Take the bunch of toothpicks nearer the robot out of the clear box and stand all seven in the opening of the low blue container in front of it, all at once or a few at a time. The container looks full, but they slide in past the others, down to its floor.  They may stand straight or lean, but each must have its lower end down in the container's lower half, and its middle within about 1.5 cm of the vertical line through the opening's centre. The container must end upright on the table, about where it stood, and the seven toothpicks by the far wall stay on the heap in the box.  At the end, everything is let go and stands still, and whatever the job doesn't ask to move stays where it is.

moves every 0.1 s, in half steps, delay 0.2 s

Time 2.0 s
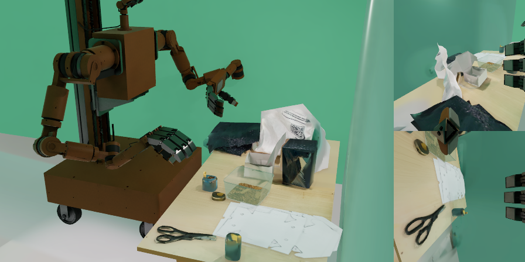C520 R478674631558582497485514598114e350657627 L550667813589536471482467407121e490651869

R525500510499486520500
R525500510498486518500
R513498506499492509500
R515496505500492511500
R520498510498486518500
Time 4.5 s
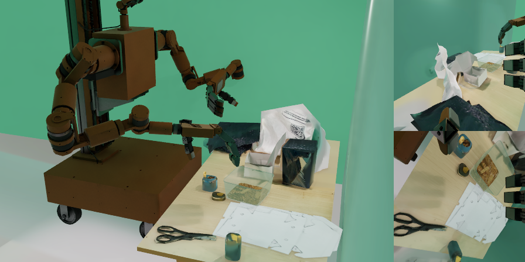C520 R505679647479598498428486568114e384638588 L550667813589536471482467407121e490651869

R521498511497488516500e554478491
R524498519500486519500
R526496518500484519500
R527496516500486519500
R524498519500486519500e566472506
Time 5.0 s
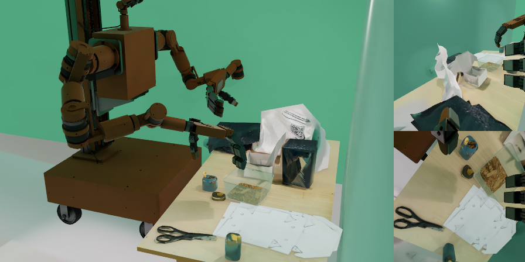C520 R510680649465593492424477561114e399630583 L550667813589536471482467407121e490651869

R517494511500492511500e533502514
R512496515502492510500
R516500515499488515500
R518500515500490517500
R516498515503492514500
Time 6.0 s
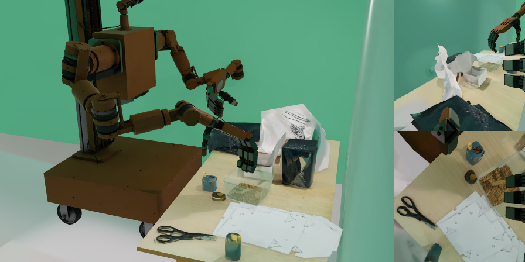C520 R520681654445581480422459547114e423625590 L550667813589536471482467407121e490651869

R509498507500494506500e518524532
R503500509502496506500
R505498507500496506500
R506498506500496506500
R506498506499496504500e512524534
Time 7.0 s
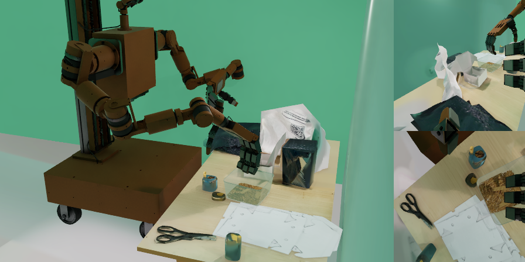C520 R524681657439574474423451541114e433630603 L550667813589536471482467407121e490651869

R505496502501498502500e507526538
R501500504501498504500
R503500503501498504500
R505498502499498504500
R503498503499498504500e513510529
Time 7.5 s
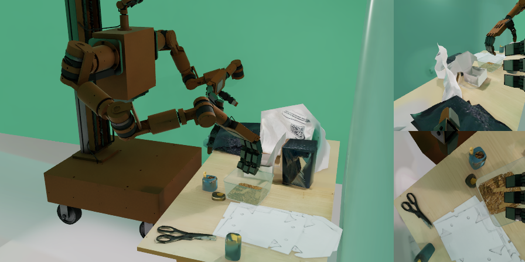C520 R525681657437573472424449540114e435633609 L550667813589536471482467407121e490651869

R504498505e510514535
R504500505501498502500
R503498503
hold
Re504504511
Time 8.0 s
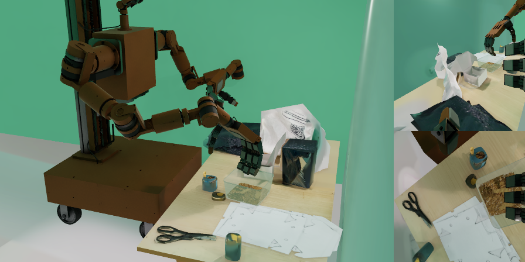C520 R526682658435570470425447538114e438634614 L550667813589536471482467407121e490651869

Re502504510
hold
hold
hold
hold
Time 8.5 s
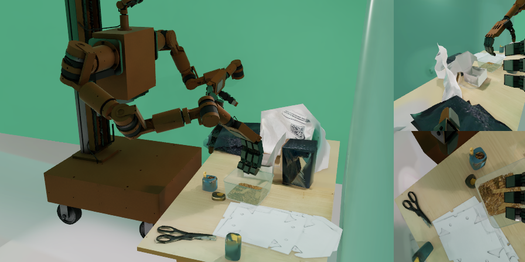C520 R526681658436571470424447538114e438634615 L550667813589536471482467407121e490651869

hold
hold
hold
R501512497501498502500
R501524496
R501528496
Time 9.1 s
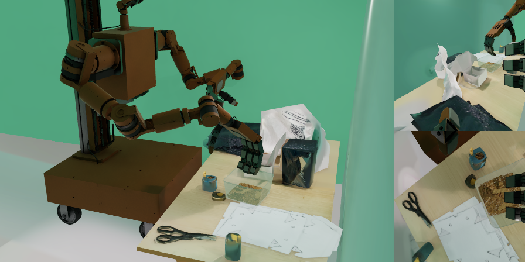C520 R526681658436571471424447538114e438634616 L550667813589536471482467407121e490651869

R502528495e496518523
R502526495e497520527
R499524498
R500522500
R500524500
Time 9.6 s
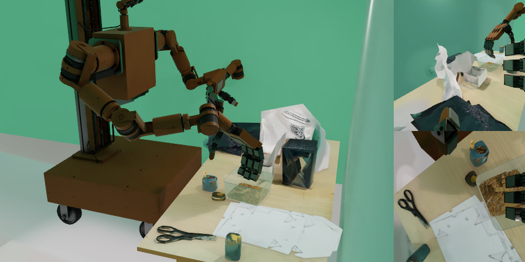C520 R527688657435570470424446537114e438637619 L550667813589536471482467407121e490651869

R500524500
R500522500
R501520502e497512520
R501518502e497512522
R499516503
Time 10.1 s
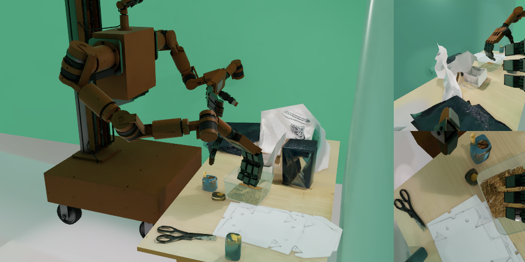C520 R527694656435570470424446537114e437639621 L550667813589536471482467407121e490651869

R500514500
R500514500
R500512500
R500510500
R500510500
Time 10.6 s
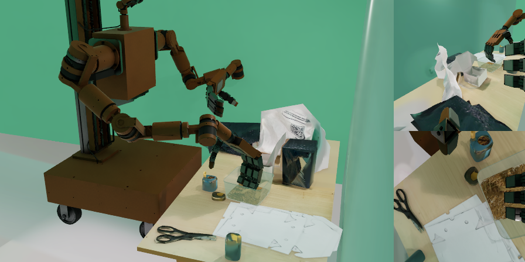C520 R527698656435570470425446537114e436641624 L550667813589536471482467407121e490651869

R500510500e499508515
R500504500e499506515
R500504500
R500506500
R500506500
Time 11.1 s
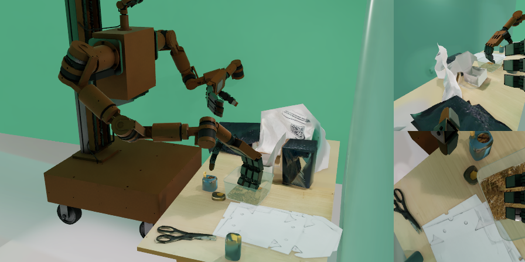C520 R527700656435570470424446537114e436642626 L550667813589536471482467407121e490651869

R500506500
R500506500
R500506500
R501504502
R500504500
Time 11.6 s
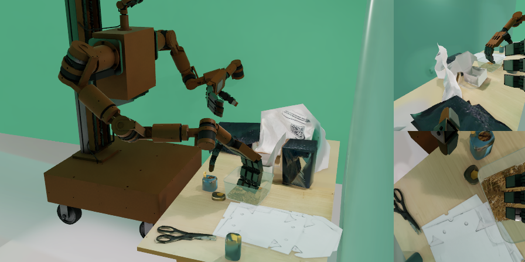C520 R527702656435570470425446537114e436643627 L550667813589536471482467407121e490651869

R500504500
R500506500e498506513
R500506500e499506515
R500504500
R500504500
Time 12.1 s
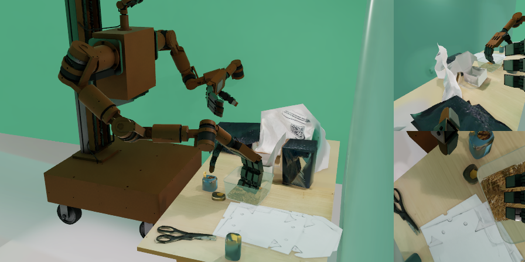C520 R527703656435570470424446537114e436643628 L550667813589536471482467407121e490651869

R500504500
hold
hold
hold
hold
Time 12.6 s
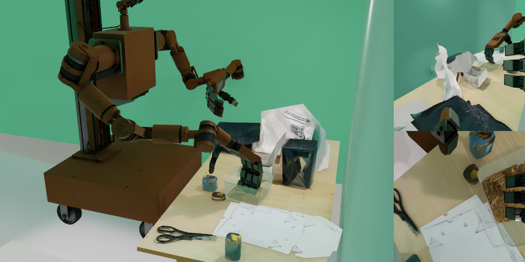C520 R527704656435570470424446537114e436643629 L550667813589536471482467407121e490651869

R500504500
R501506502
R501506502
R500504500
R500504500
R501504502
R501506502
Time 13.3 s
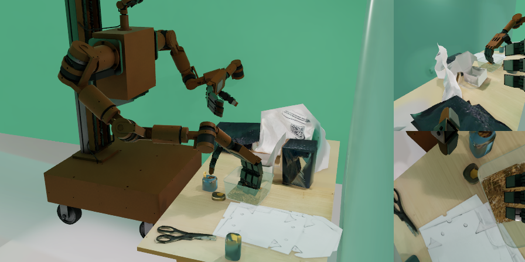C520 R527705656435570470424446537114e436644629 L550667813589536471482467407121e490651869

R500506500
R500504500
R500504500
R500504500
R501504502
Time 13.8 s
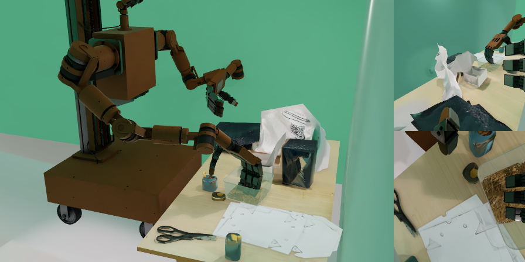C520 R527706657435570470424446537114e436644630 L550667813589536471482467407121e490651869

hold
hold
Re500502511
Re500502511
hold
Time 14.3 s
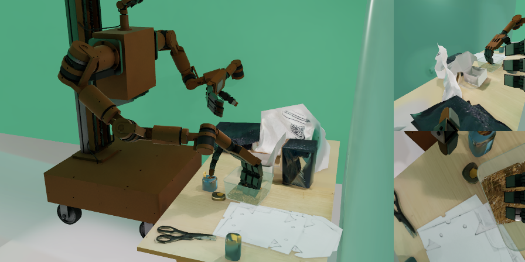C520 R527707657435570470424446537114e436644630 L550667813589536471482467407121e490651869

hold
hold
hold
hold
hold
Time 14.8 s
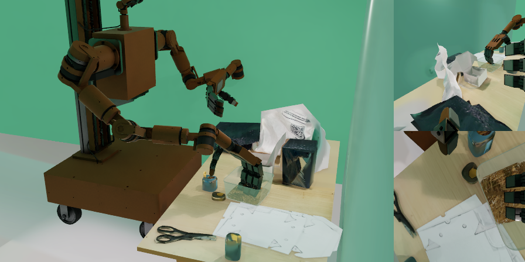C520 R527707657435570470424446537114e436644631 L550667813589536471482467407121e490651869

R500502500
R500504500
R500504500
hold
hold
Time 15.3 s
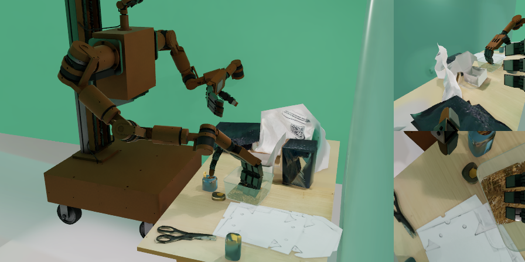C520 R527707657435570470424446537114e436644631 L550667813589536471482467407121e490651869

hold
hold
R500504500
R499504498
hold
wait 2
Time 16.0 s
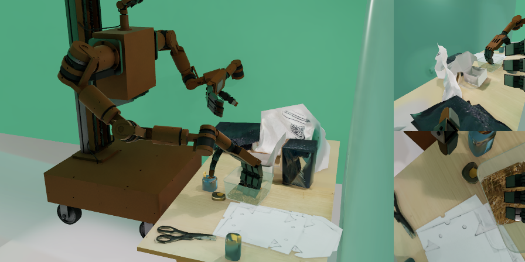C520 R527708657435570470424446537114e436644632 L550667813589536471482467407121e490651869

hold
R497500503
R495502508
R495502508500502500500
R495500508500506500500
R495500508500506500500
R494502506500506500500
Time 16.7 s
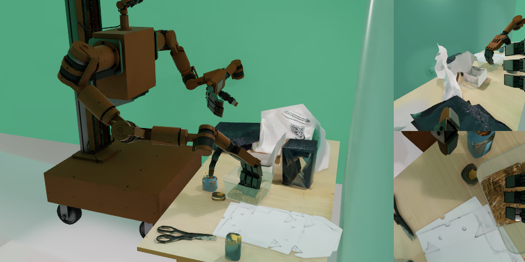C520 R526708659435570472425446538114e435645632 L550667813589536471482467407121e490651869

R497502503
R499502503498502501500
R498500505498504501500
R497500503
R497500503500504500500
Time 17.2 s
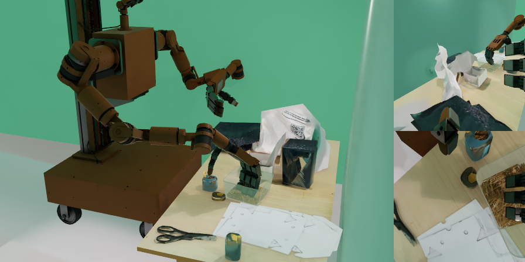C520 R525708661434570474427446541114e433647632 L550667813589536471482467407121e490651869

R498500505
R498502505500504500500
hold
R499500503
R497500503500504500500
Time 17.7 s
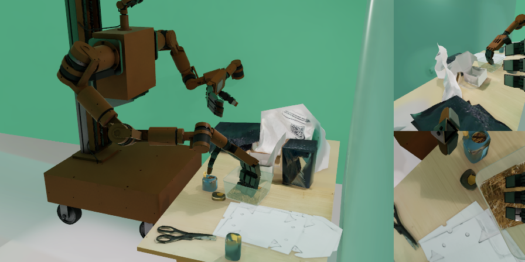C520 R525708662433570476428446543114e431648633 L550667813589536471482467407121e490651869

R497500503
R499502503500504500500
R499500504
R497500503500502500500
R497500503500504500500
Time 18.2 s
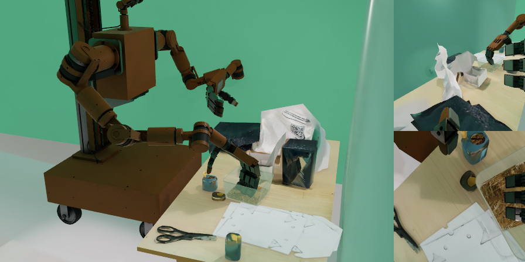C520 R524708663432570478429446545114e430649633 L550667813589536471482467407121e490651869

hold
hold
hold
hold
hold
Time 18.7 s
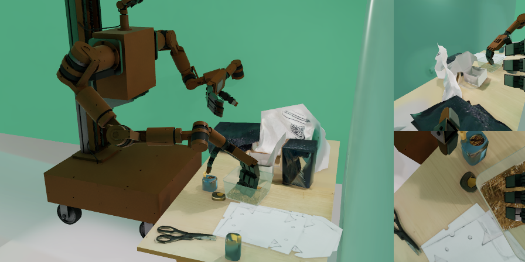C520 R524708663432570480430446547114e429650633 L550667813589536471482467407121e490651869

R500492500
R500486500
R504488511500502500500
R510494522500504500500
R513496523498506501500
R511496524
R510498522499504498500
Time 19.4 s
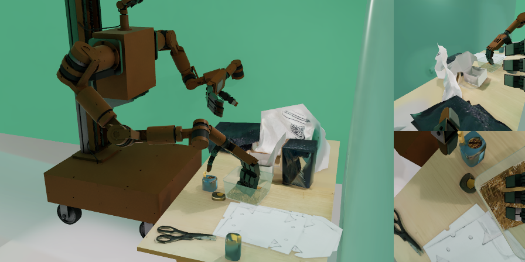C520 R524706665431569481432445549114e430650634 L550667813589536471482467407121e490651869

R511500526499506498500
R511500526500506500500
R510500522
R507500512
R503504503
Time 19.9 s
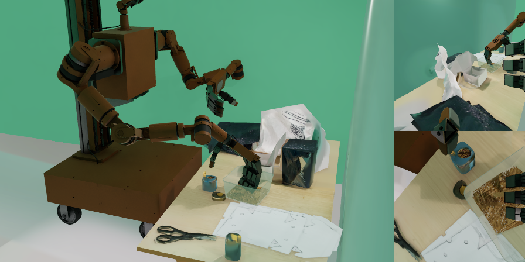C520 R527706672430570484434446552114e432649638 L550667813589536471482467407121e490651869

R501510502
R501512502
R501510502
R497506499
R495502498
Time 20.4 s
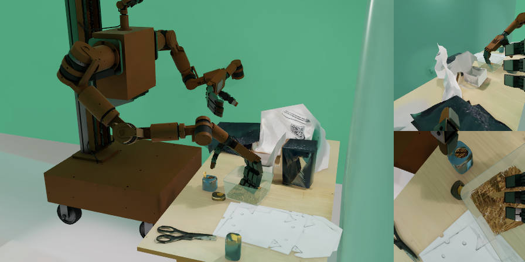C520 R528707673430570484434446552114e432649639 L550667813589536471482467407121e490651869

R492500495
R489500493
R492500496
R492502496
R492500496
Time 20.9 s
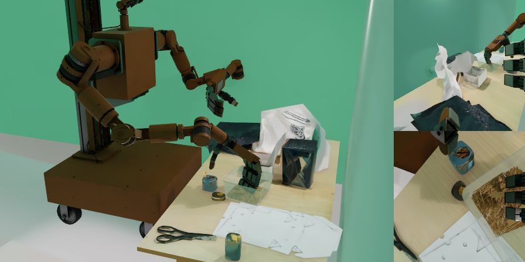C520 R527707673431570484434446552114e431650638 L550667813589536471482467407121e490651869

R492500495
R492500495
R494500494
R494500496
R495500498
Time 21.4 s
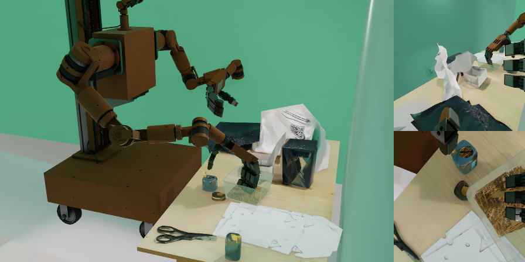C520 R525707672431570484434446552114e429651637 L550667813589536471482467407121e490651869

R495502498
R494502496
R495500498
R496500499
R495500498
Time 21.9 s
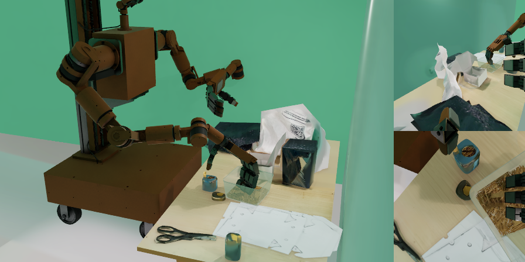C520 R524708671431570484434446552114e428652636 L550667813589536471482467407121e490651869

R497500497
R495500498
R495500498
R497502497
R497500497
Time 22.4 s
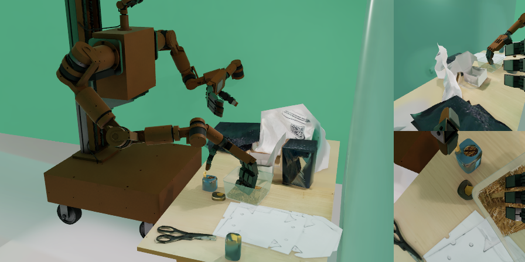C520 R523707670431570484434446552114e427652636 L550667813589536471482467407121e490651869

R495500498
R495500498
hold
hold
hold
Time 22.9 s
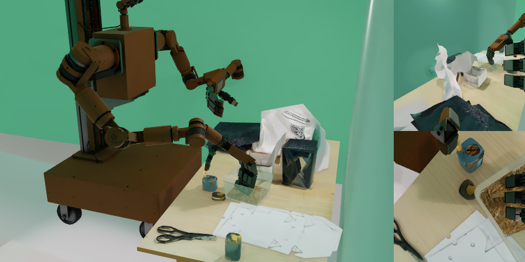C520 R522708669431570484434446552114e426653635 L550667813589536471482467407121e490651869

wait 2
R500496500
R500490500
R500488500
R500488500
R506494504501500497500
R512500509501500496500
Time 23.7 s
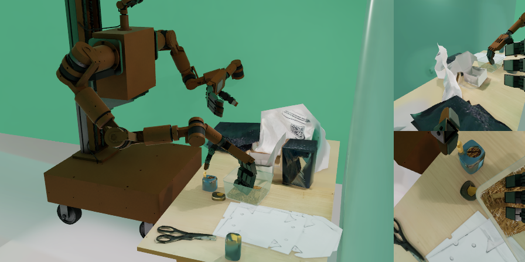C520 R521706669430570485434445552114e426653635 L550667813589536471482467407121e490651869

R514502510502498495500
R512500510
R506500506
R508500505501498496500
R509502507
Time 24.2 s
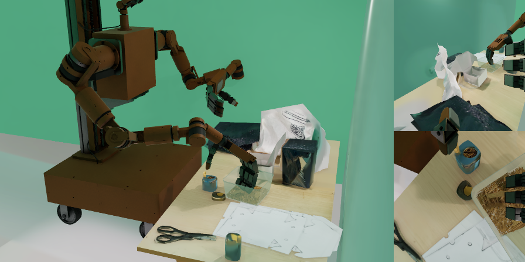C520 R523706671432572485432447551114e427652636 L550667813589536471482467407121e490651869

R509500507501498497500
R508502505
R506502506501498497500
R506500506
R506500506
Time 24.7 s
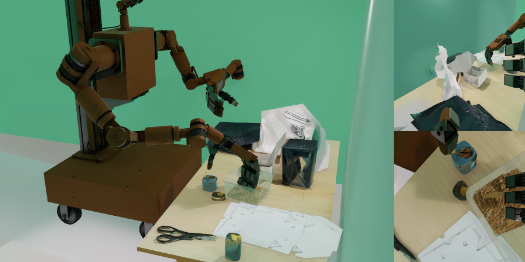C520 R525707672434573484430448549114e427652637 L550667813589536471482467407121e490651869

R505500502501500497500
R503502501
R503504501
R500506500
R500504500
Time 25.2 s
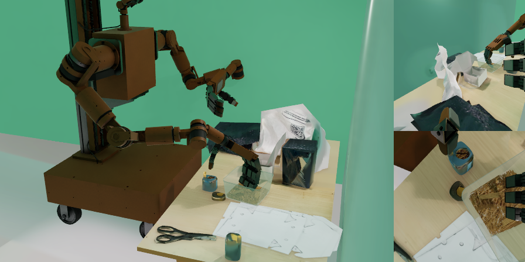C520 R527707673436575484429449548114e427652637 L550667813589536471482467407121e490651869

R500504500
R502504499
R502504499
hold
R501502502
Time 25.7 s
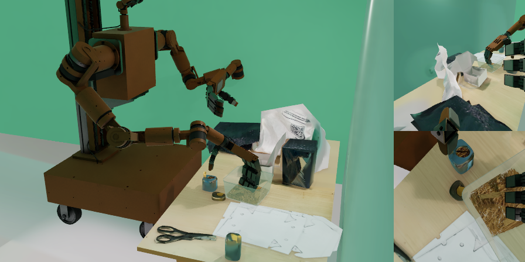C520 R527708673435575484429449548114e427652637 L550667813589536471482467407121e490651869

R501504502
R500506500
R500504500
R500504500
hold
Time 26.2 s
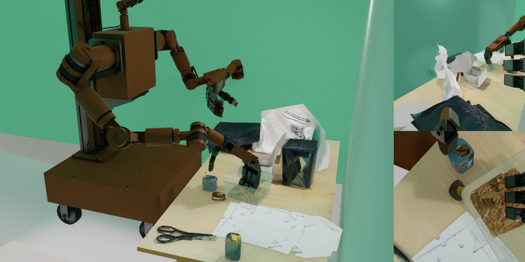C520 R527709673436575484429449548114e427653638 L550667813589536471482467407121e490651869

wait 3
R501496496
R499494492
R500492494
R499490498
R499494504
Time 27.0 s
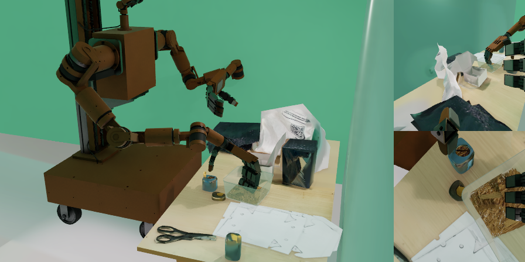C520 R526709673436575484429449548114e427653638 L550667813589536471482467407121e490651869

R500498506
R500500506
R500498506
R500498506
R500500506
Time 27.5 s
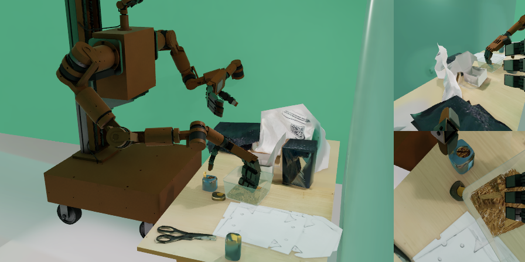C520 R526708673435575485429449548114e427653637 L550667813589536471482467407121e490651869

R499500504
R499500504
hold
R501502502
hold
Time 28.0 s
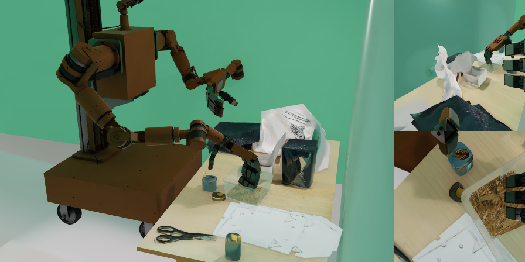C520 R526708674435575485429449548114e427653638 L550667813589536471482467407121e490651869

R500504500
R500506500
hold
R500502500
R500504500
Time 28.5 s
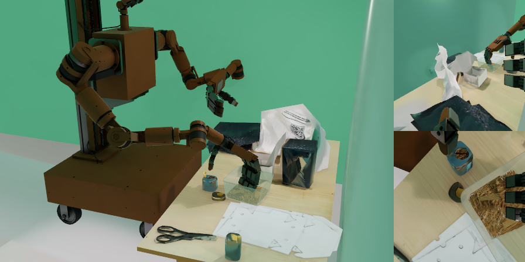C520 R526709674436575484429449549114e427653638 L550667813589536471482467407121e490651869

R500504500
R500504500
hold
hold
hold
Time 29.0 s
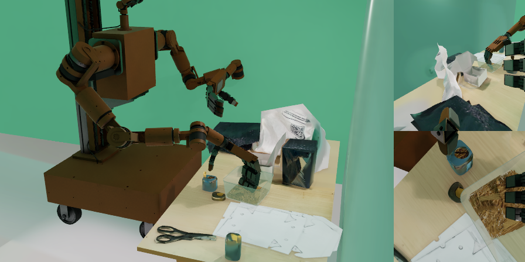C520 R527709674436575484429449549114e427653638 L550667813589536471482467407121e490651869

hold
R498500494
R496502489
R497502491
R494500494
R491500493
R491502493
R493502492
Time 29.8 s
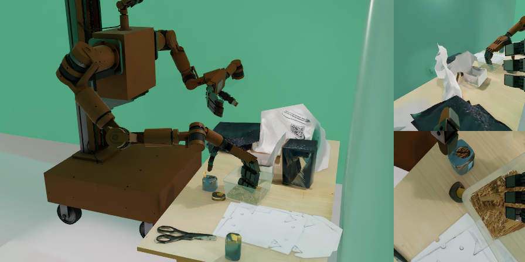C520 R525710674436575485429449548114e426653638 L550667813589536471482467407121e490651869

R492500495
R492500495
R494500494
R496500495
R495502498
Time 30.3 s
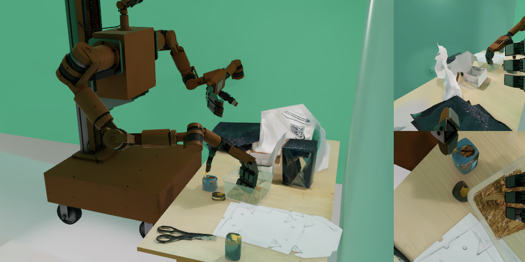C520 R524710672436575485429449548114e424654636 L550667813589536471482467407121e490651869

R495500498
R497500497
R497502497
R494500496
R494500496
